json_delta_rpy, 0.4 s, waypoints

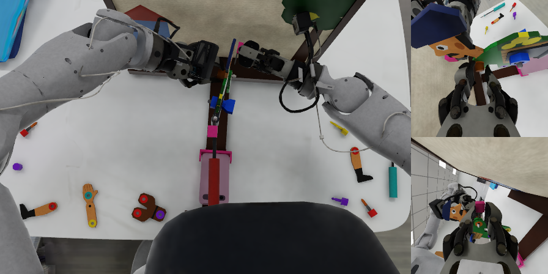R 525 -47 280, 40 92 3, 31 -11 -94, 19. L 476 9 267, -6 -85 -53, -91 26 -31, 19. Camera 193 31 1072, 17 0 -99, 1 -100 0

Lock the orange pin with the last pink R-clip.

{"right": {"position": {"x": -6.9, "y": 1.3, "z": 1.1}, "rotation": {"roll": -0.7, "pitch": -1.0, "yaw": 4.0}, "grip": 0.00}, "left": {"position": {"x": 0.0, "y": -0.2, "z": 0.1}, "grip": 0.00}}
